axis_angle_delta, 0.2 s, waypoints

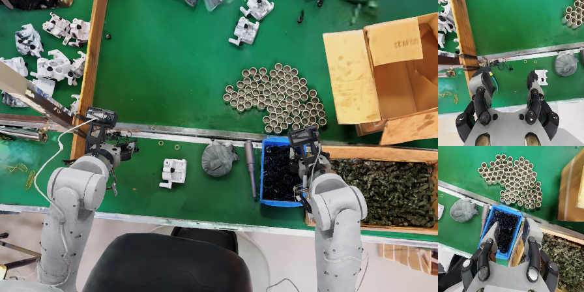R 424 -239 189, 64 23 -73, 41 -91 7, 49. L 374 249 195, 61 -3 -79, -5 -100 0, 71. Camera 216 -45 1173, 18 3 -98, 15 -99 0

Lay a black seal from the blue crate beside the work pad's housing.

right position: -1.2 -0.1 -1.7; rotation: -0.38 0.54 0.75 9.4; gripper: 3.8
left position: 0.0 0.0 0.0; gripper: 7.2
